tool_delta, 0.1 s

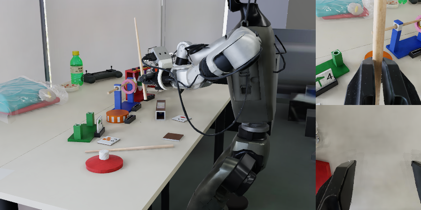R 72 366 1526, -23 97 3, 86 21 -45, 51. L -41 231 1089, -68 19 71, 72 -1 69, 7. Camera 400, 0 27 96, 100 0 0

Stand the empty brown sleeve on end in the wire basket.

R467498504491491492501 L500500500500500500493
